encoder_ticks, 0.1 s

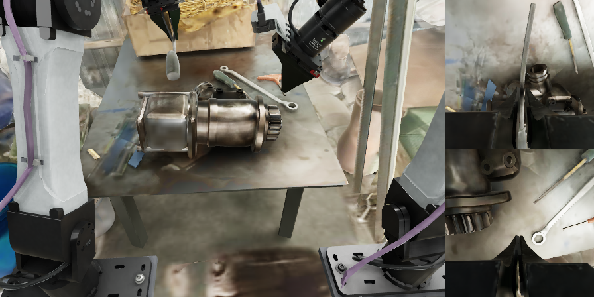R joints 7 97 72 -46 -33 -70, 351 -122 97, 19 58 -79, 98 -17 11, 0. L joints -14 121 124 -69 0 -20, 452 109 176, 40 -10 -91, 8 -99 14, 6. Camera -181 24 428, 73 -2 -69, -5 -100 -2
2125,3153,2862,1524,1670,1254,0,1894,3427,3458,1268,2052,1824,6

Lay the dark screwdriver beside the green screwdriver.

2095,3108,2816,1487,1610,1150,0,1858,3440,3480,1324,2008,1672,0
